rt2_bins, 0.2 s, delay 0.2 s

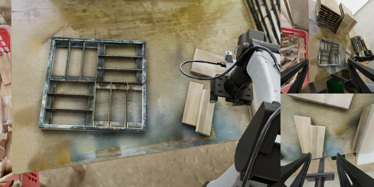R 297 -312 84, -5 1 -100, -15 -99 0, 65. L 279 309 353, 70 -35 -62, 1 -87 50, 98. Camera -2 4 852, 38 -9 -92, -3 -100 8

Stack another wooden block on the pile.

0 126 134 128 128 128 126 85 128 128 128 128 128 128 0
